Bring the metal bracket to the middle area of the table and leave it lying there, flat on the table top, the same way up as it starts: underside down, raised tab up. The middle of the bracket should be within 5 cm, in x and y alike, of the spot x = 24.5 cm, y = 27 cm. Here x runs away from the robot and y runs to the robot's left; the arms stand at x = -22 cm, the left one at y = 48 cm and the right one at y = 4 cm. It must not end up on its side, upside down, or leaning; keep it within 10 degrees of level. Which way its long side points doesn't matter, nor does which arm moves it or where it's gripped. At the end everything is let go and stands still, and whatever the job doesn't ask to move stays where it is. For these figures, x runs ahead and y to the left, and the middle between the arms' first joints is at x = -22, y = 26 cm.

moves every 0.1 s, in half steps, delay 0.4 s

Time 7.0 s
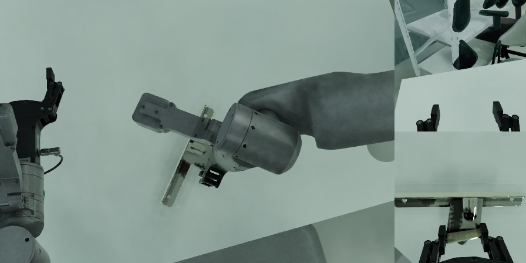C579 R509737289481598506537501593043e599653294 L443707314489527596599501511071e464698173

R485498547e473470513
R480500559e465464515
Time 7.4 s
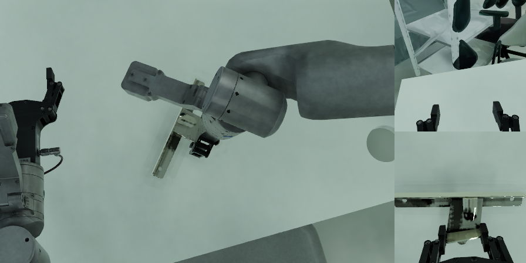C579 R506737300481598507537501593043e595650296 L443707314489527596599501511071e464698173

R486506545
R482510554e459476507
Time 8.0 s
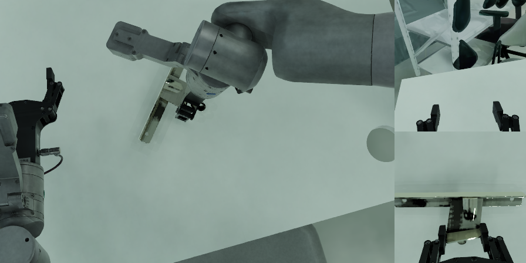C579 R500738315481598506537502593043e587645298 L443707314489527596599501511071e464698173

R498526514e476494501
R498522510e476490501
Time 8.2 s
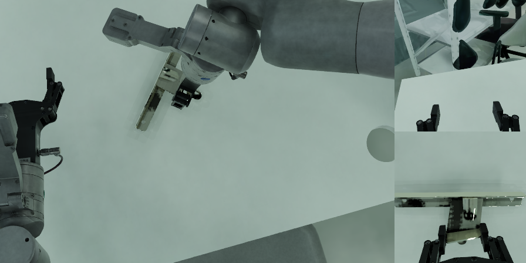C579 R499739320481598506537501593043e583643299 L443707314489527596599501511071e464698173

R498512514
R497506513
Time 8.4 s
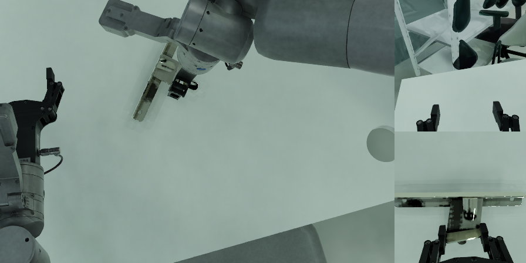C579 R498740323481598507537500593043e581642299 L443707314489527596599501511071e464698173

R501510506
R502514504
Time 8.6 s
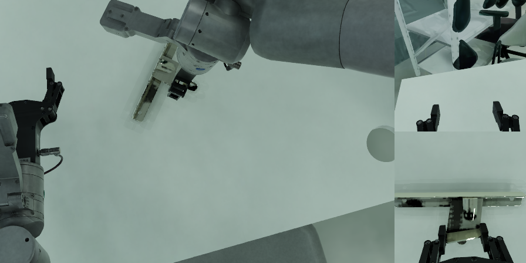C579 R497743324481598506537501593043e579642299 L443707314489527596599501511071e464698173

R503518501e487498500
R501514502e487494500
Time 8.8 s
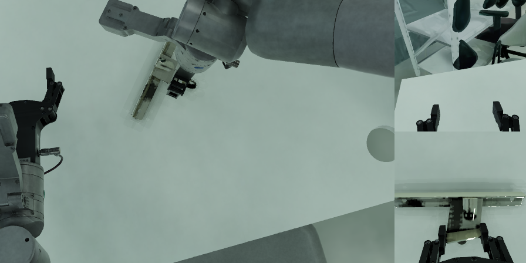C579 R497744325481598507537501593043e577642299 L443707314489527596599501511071e464698173

R501504506
R501498506
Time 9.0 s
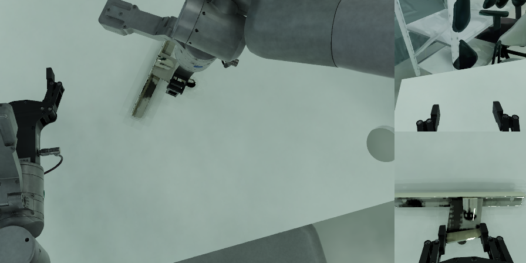C579 R497745325481598507537500593043e577642299 L443707314489527596599501511071e464698173

R502498504
R502498504
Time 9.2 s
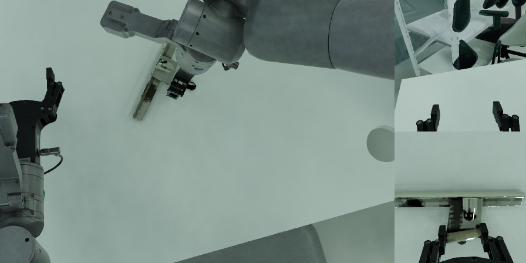C579 R497747325481598507537501593043e576642299 L443707314489527596599501511071e464698173

R503500505
R502500504
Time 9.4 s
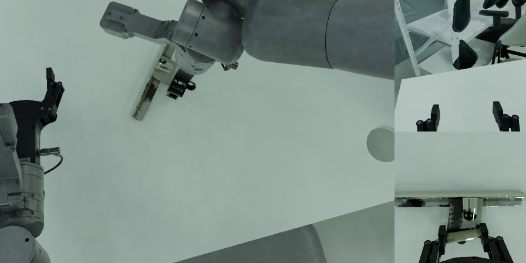C579 R497747325481598507537501593043e575642299 L443707314489527596599501511071e464698173

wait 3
R501498502500500500528
R501498502500500500528
R502488499500500500524
R503478496499500498507
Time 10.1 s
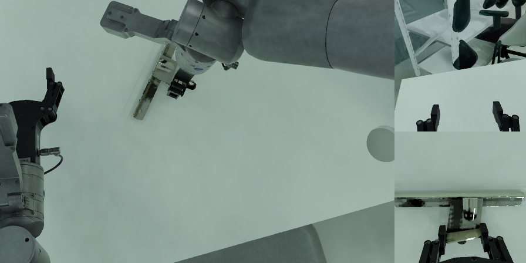C579 R497747325481598507537501593043e575642299 L443707314489527596599501511071e464698173

R504450498
R505428497
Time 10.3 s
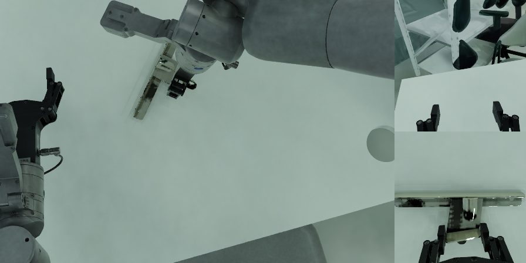C579 R497747325481598507537500593045e575641299 L443707314489527596599501511071e464698173

R507424501
R507432501e517446503
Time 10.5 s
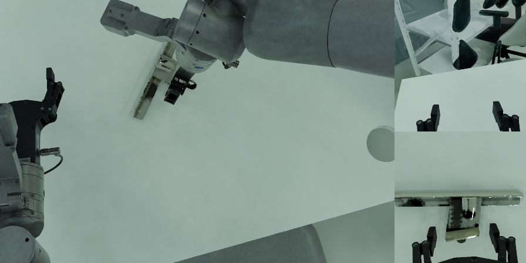C579 R497746325481598507538501593069e576640299 L443707314489527596599501511071e464698173

R503460501e507462501
R503484505
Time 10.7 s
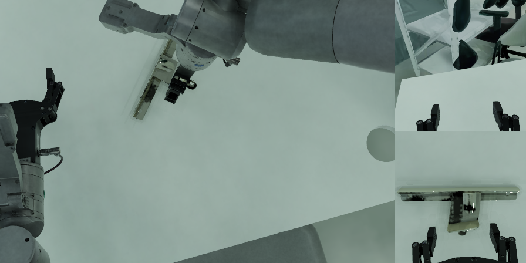C579 R498740325482598506538501593069e577638300 L443707314489527596599501511071e464698173

hold
hold
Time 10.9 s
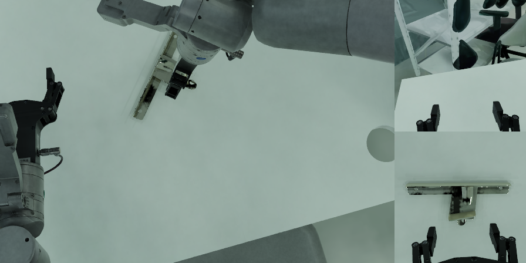C579 R498733324482598506538501593069e579633300 L443707314489527596599501511071e464698173

hold
hold
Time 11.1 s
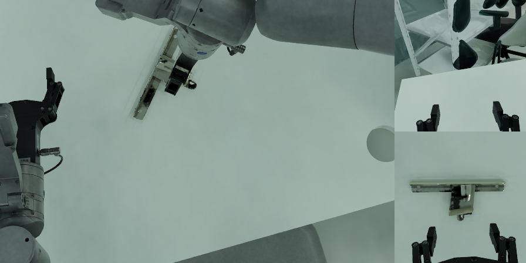C579 R498729325482598507538501593069e580630300 L443707314489527596599501511071e464698173

hold
hold
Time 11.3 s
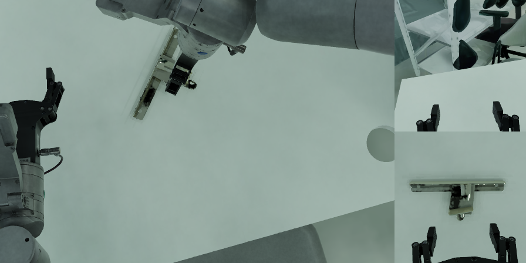C579 R498729325482598507538501593069e580630300 L443707314489527596599501511071e464698173

hold
hold
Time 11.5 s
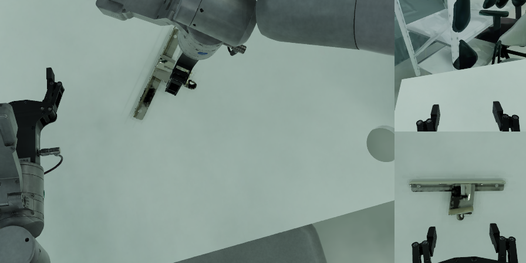C579 R499729325482598507538501593069e580630300 L443707314489527596599501511071e464698173

hold
hold
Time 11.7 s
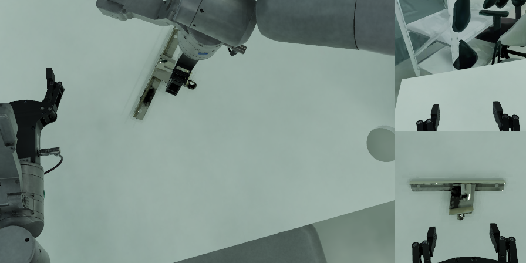C579 R499730325482598507537500593069e580630300 L443707314489527596599501511071e464698173

hold
hold
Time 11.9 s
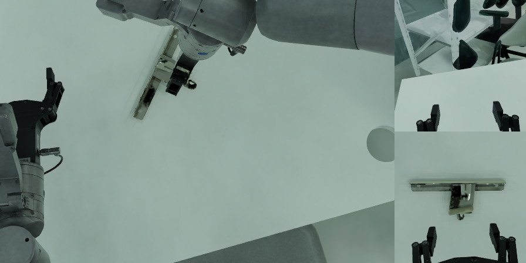C579 R499730325482598507537500593069e580630300 L443707314489527596599501511071e464698173

hold
hold
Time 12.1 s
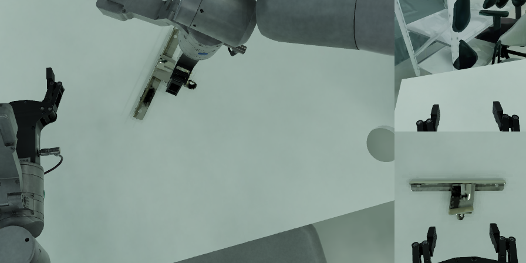C579 R499730325482598507537500593069e580630300 L443707314489527596599501511071e464698173

hold
hold
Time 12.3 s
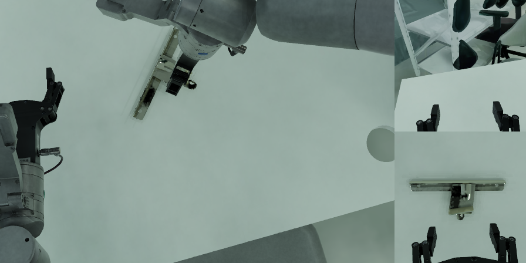C579 R499730325482598507537500593069e580630300 L443707314489527596599501511071e464698173

done
